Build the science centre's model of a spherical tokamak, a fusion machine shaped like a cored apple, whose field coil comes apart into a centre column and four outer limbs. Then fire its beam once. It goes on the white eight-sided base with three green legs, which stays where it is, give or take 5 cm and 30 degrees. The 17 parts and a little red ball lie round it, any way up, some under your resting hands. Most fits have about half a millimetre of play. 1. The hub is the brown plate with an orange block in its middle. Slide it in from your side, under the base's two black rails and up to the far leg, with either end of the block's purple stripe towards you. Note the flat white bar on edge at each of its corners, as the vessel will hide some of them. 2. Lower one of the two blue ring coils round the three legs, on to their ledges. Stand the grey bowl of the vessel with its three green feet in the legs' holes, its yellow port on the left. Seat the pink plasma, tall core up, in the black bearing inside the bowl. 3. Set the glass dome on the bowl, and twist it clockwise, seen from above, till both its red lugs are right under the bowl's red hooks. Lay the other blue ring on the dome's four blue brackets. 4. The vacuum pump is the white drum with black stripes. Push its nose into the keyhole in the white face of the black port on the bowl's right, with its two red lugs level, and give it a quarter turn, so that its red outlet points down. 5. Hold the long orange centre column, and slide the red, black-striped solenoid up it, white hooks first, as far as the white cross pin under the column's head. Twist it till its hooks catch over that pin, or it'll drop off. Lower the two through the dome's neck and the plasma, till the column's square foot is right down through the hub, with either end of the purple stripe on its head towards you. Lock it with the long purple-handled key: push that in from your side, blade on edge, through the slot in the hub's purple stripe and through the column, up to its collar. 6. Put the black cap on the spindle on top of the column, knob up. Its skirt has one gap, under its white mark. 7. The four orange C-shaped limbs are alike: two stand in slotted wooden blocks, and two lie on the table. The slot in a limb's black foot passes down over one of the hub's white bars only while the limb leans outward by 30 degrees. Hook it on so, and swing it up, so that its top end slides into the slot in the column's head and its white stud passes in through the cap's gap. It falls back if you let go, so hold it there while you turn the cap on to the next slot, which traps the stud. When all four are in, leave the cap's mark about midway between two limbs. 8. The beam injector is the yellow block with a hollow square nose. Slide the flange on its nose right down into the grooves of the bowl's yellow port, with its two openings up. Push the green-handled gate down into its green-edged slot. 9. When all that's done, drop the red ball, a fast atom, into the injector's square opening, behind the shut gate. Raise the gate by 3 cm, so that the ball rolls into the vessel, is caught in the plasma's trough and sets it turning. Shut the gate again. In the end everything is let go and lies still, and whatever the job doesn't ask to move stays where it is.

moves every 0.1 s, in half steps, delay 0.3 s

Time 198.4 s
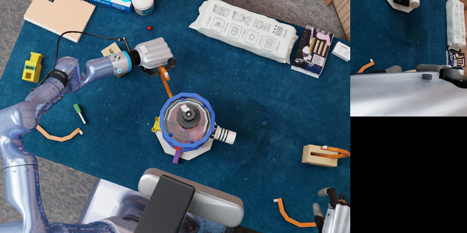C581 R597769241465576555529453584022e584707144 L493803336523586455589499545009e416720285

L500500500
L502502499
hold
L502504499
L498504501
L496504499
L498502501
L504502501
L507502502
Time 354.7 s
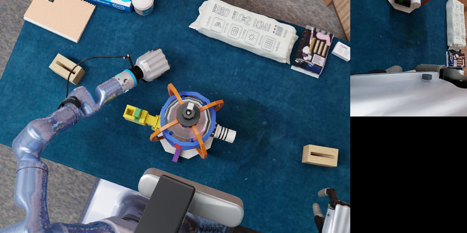C581 R597769241465576555529453584021e596704175 L485833347500600499589500545026e418747279

L498514501
L499512503
L499506503
hold
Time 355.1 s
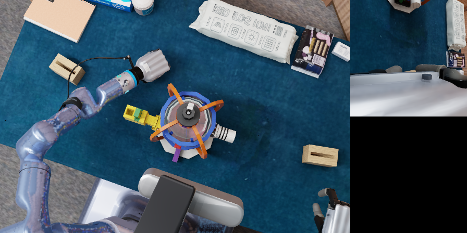C581 R597769241465576555529453584021e596704175 L485836347500600499589500545026e420749278

hold
hold
hold
L500500500500500500470
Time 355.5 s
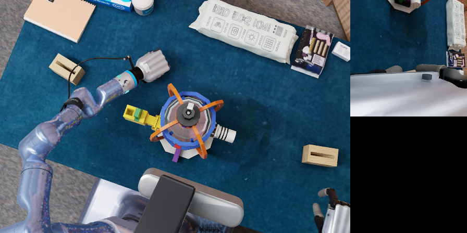C581 R597769241465576555529453584021e596704175 L485837347500600500589500545026e421751278

L500500500500500500470
L500500500500500500490
L500500500500500500490
L500500500500500500490
hold
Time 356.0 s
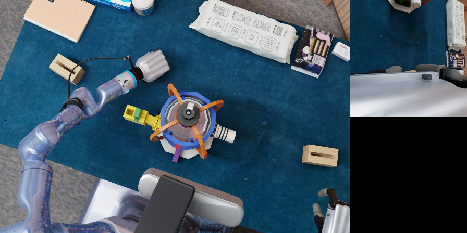C581 R597769241465576555529453584021e596704175 L485837347500600500589500545015e421750278

hold
L500502500
L500504500
L499476496499498496490
L497448491496498493490
L498430475482490479490
L498432458473486469490
L495436453469484464490
